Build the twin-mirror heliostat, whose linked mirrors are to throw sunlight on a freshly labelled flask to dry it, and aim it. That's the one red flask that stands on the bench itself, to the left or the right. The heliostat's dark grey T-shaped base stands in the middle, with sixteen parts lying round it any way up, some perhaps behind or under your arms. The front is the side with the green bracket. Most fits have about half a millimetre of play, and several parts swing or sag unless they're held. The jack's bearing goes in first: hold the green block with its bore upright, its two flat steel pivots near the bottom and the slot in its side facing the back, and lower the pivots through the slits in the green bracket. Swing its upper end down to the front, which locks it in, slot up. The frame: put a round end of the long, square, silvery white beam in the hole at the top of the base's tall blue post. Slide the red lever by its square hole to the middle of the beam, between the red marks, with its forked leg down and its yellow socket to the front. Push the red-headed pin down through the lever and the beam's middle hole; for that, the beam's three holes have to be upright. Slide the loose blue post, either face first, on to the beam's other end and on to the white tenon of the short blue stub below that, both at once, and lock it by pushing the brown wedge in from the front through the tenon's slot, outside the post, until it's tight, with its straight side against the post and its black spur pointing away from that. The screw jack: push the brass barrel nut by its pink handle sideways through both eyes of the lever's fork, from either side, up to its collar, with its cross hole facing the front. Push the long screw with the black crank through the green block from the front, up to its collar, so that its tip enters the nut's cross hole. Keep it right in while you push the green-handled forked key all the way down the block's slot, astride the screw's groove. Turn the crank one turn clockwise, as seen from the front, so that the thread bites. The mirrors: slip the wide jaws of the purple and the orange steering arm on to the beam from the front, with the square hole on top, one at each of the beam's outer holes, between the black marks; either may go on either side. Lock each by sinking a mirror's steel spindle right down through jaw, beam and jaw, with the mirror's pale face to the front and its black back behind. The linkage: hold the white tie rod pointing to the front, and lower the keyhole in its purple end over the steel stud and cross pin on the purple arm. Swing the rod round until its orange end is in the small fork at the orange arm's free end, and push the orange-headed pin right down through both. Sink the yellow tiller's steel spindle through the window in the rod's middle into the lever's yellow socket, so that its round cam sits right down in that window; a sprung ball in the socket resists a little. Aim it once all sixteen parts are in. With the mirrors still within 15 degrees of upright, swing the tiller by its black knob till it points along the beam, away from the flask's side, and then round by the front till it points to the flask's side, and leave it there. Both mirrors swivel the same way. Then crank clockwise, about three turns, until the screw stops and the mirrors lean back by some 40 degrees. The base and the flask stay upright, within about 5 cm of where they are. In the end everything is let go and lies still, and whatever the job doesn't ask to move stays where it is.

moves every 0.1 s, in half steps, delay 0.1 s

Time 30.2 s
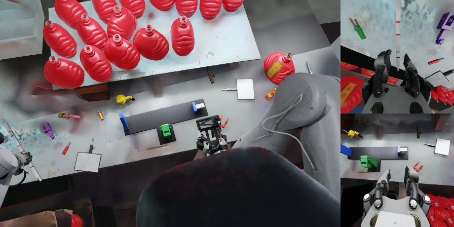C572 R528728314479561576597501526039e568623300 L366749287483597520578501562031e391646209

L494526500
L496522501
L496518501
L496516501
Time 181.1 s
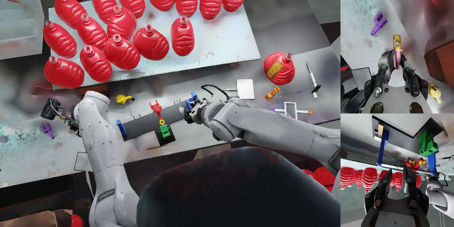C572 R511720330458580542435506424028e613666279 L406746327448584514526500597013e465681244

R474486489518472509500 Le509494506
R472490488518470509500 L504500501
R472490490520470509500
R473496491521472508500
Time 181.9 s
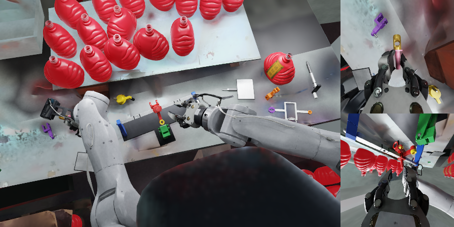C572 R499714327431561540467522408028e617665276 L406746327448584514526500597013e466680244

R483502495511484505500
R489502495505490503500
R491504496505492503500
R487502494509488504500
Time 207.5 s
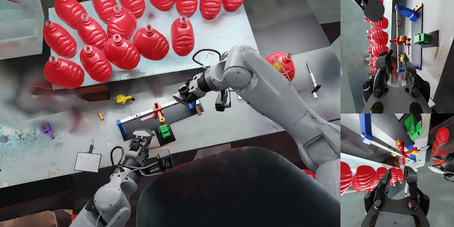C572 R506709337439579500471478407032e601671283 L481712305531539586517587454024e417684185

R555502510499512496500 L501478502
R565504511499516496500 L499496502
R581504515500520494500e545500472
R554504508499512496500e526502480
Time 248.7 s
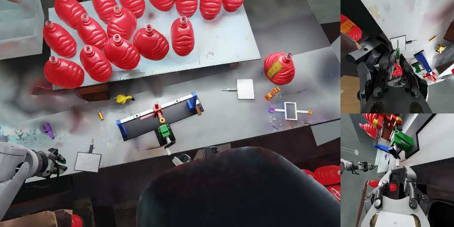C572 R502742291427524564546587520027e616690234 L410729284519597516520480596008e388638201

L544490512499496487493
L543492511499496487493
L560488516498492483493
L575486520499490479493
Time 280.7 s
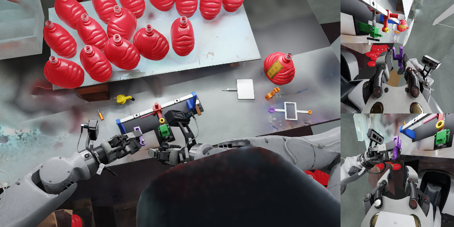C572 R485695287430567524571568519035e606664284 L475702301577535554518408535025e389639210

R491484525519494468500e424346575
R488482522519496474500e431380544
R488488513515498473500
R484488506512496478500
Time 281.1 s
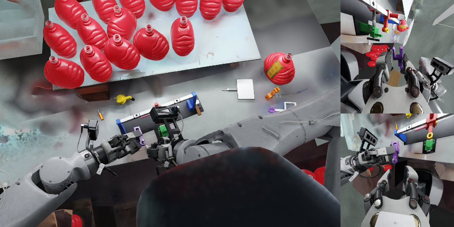C572 R483693290446579529584548526035e592637298 L475702301577535554518408535025e389639210

R482490506509496480500e432410507
R484492506510496476500e421398500
R485488509512496478500
R490490506509498488500
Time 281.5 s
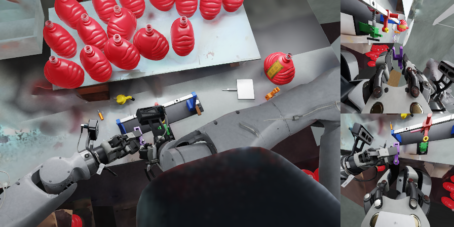C572 R481693291459585532590532530035e579621300 L475702301577535554518408535025e389639210

R495496503e485478496
Re495486497
hold
hold
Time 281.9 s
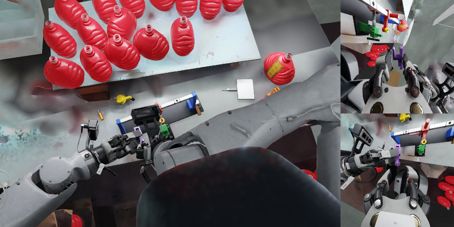C572 R480692291461586534591528531035e575617300 L475702301577535554518408535025e389639210

hold
R493510504
R487520509
R489522510502500501500e479478494
R492520506e477464492
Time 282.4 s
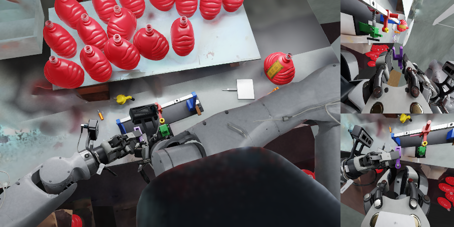C572 R478694293461585534591529531035e573617300 L475702301577535554518408535025e389639210

R495514511
R494512509
R495508503e482468489
R496510501e477458486
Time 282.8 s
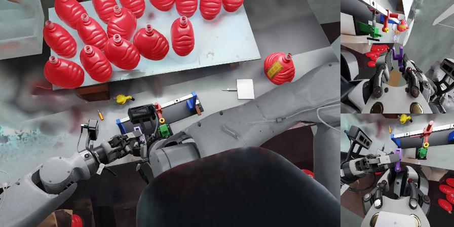C572 R477697294461585535590529532035e570613298 L475702301577535554518408535025e389639210

R497508510
R496512509
R497510505e481472487
R498506499500500500464e483472487
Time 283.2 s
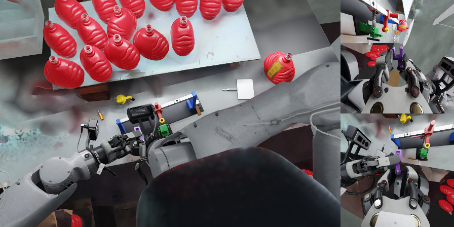C572 R476699295461585535590529532035e567608297 L475702301577535554518408535025e389639210

R501498504502500499464
R499498502500500500478
R499498502500500500484
R499498502502500501484
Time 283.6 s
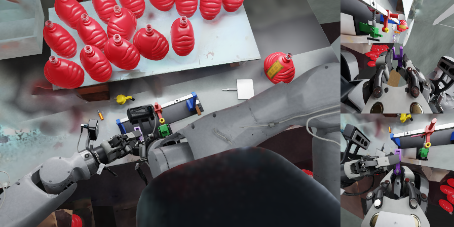C572 R476699295461585535591528532017e565605295 L475702301577535554518408535025e389639210

R499500502502500501484
hold
hold
hold
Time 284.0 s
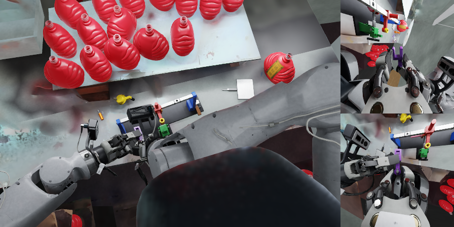C572 R476699295461585536591528532017e565605295 L475702301577535554517408535025e389639210

hold
L502500499501500498514
L502500499501500498513
L501500498500500500511
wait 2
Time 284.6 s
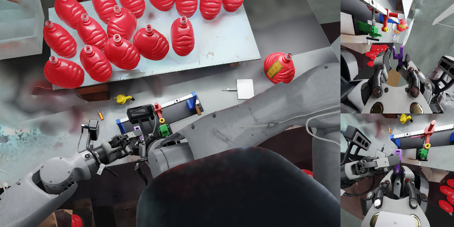C572 R476699295461585536591528532017e565605295 L475702301577534554517408535036e389639210

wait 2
L482492489
L465484476
Re490478489 L449478468
Re487472486 L446474463
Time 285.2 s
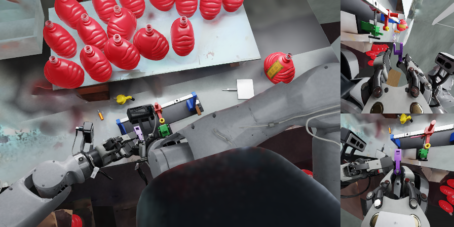C572 R476699295461585536590528532017e565605295 L470700297577535554517408535036e388637205

R501496502 L465484476
R500520508507500496490 L465484476
R500540516515500491490 L455478465
R501550513515500490490 L447478467
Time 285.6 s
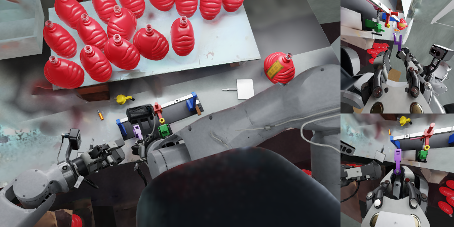C572 R476701297462584539591526533017e561603294 L462696291577535553517408535036e387632196

R500558515518500488490e432514484 L471486484
R499568518523500485490e422522482 L492494498
R500558515520498487490 L502496501
R501552511515498490490
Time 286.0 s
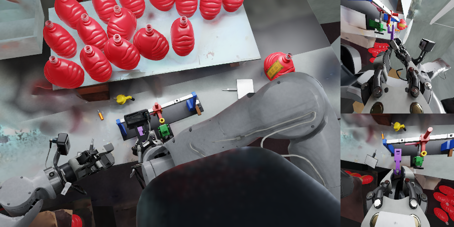C572 R476712300469580551593513535017e549608292 L457694288577535554517408535036e387630190

R500544516515500491490
R501542513513500491490
R501534511510500494490
R502526509507500496490
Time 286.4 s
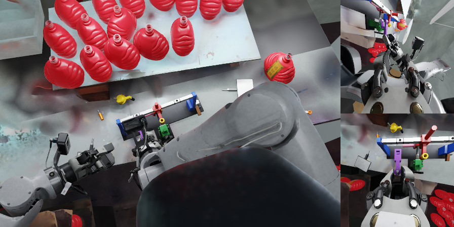C572 R475720303473576559593504537017e542614290 L457694288577535554517408535036e387630190

R499516512
R496508515502500499490e499514502
R497506518e501512504
R498506516502502501490
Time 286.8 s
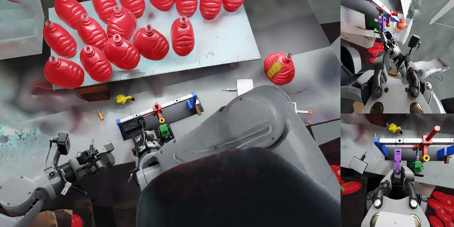C572 R475723305475575561593501538017e540618290 L457694288577535554517408535036e387630190

R498504516
R498506516
R499504510
R501502504
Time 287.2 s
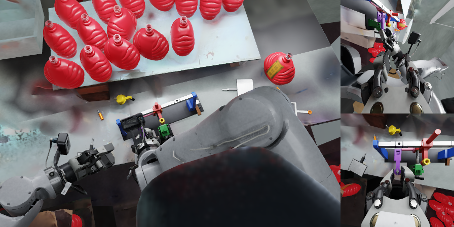C572 R474724307475574562593501537017e540619290 L457694288577535554517408535036e387630190

hold
hold
hold
hold
R501498504
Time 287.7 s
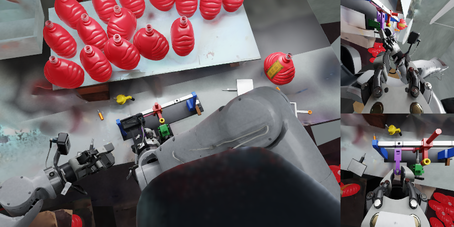C572 R474724307475575562593501537017e540619290 L457694288577535554517408535036e387630190

R499498504
hold
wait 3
Le502514492
Le504526485
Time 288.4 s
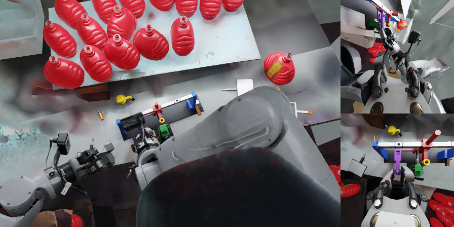C572 R474724308475574562593501537017e539619290 L457693288577535554517408534036e387630190

L499504498e505534481
L500508494e508540477
L500510494e513552468
L498512491e519570458
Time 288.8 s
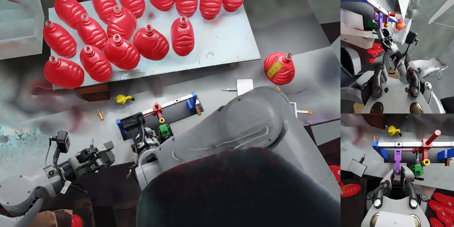C572 R474724308475574562593501537017e539619290 L457692289577533554517407533036e388634188

L496512493e518562461
L490512491e516554463
L486514492496496501500e515544465
L482514491496496501500e513534468
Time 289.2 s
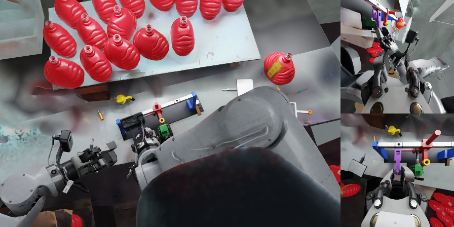C572 R474724308475574562593501537017e539619290 L459692289578533553517407533036e389639186

L482514491496494501500
L482514491496494501500
L487512493e507512483
L491510494e506514485
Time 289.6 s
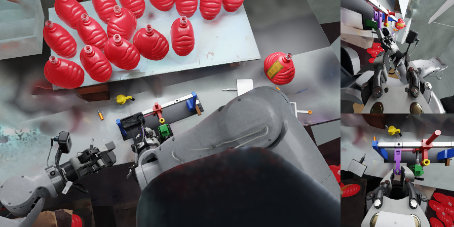C572 R474724308475574562593501537017e539619290 L458692289577533554516407533036e390641184

L490512491
L490512491
L489512493
L491510494
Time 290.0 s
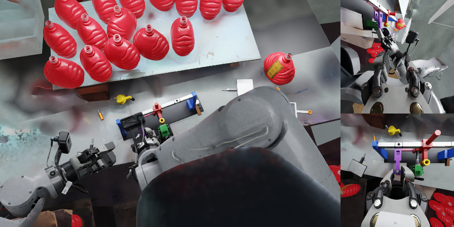C572 R474724308475574562593501537016e539619290 L458693289577533554516407534036e390642183

L495506497
L497504497
L498502499
L498502499
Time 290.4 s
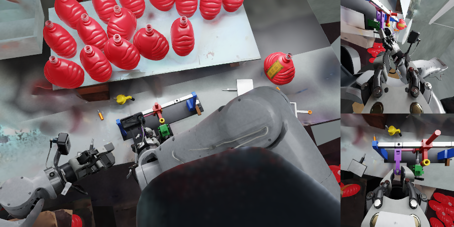C572 R474724308475574562593501537016e539619290 L457694288577534554516408535036e390642183

hold
hold
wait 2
L478502498
L457502497
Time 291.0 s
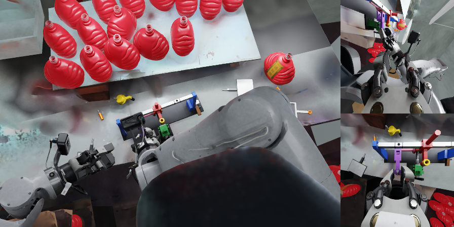C572 R474724308475574562593501537016e539619290 L456694288577534554516408535036e390642182

L439502496
L441502497
L447504496
L471502499
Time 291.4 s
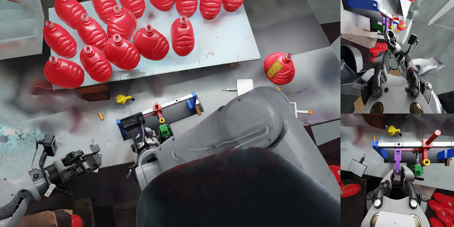C572 R474724308475574562593501537016e539619290 L446694287577534554516408535036e390638182

L475502500
L476500498
L471500499
L478500498
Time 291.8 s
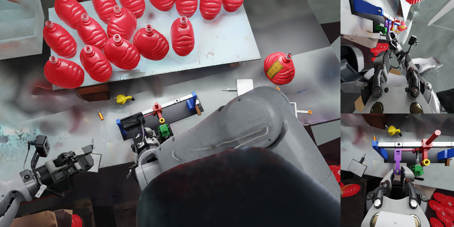C572 R474724308475574562593501537016e539619290 L441694286577534554516408535036e389637182

L482500499
L484498500
L484498500
L484500500
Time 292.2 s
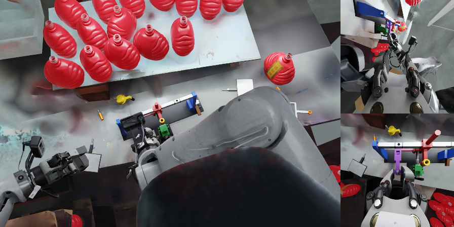C572 R474724308475574562593501537016e539619290 L437694286577534554516408535036e389636182

L485500500
L491498502
L498498501
hold
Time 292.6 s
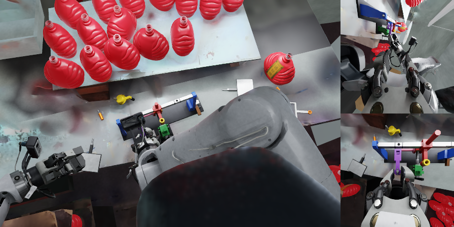C572 R474724308475574562593501537016e539619290 L435695286577534554517408535036e389636182

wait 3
R500502506502500499490
R501502513503498497490
R500502508
R499500510
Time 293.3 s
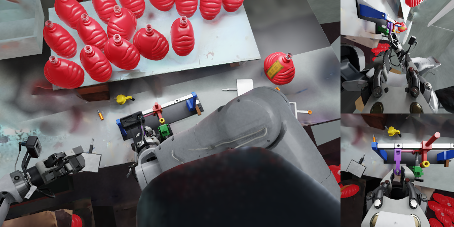C572 R474724309475574562593499537016e539619290 L435695286577534554516408535036e389636182

R496500514
R497500512
R497500512
R497500512
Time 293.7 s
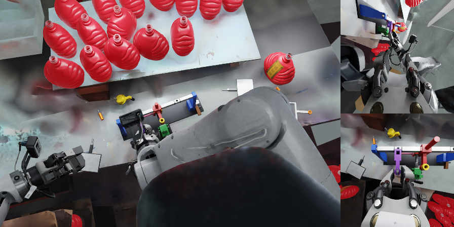C572 R473725311475574562593499538016e539619290 L435694286577534554516408535036e389636182

R497500510
R497500510
R496500514
R497500512
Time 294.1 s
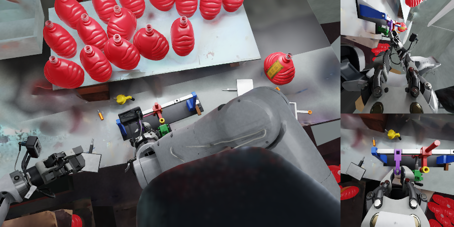C572 R472725313475574562593499538016e539619290 L435694286577534554516408535036e389636182

R498500506
hold
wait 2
R500500500500500500514
R500500500500500500514
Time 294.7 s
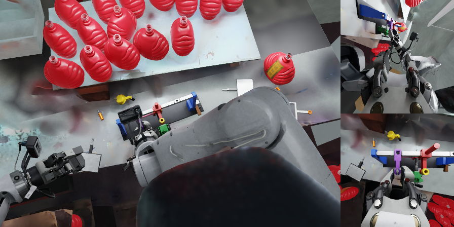C572 R472725314475574562593499538017e539619290 L435695286577534554516408535036e389636182

R500500500500500500512
hold
hold
hold
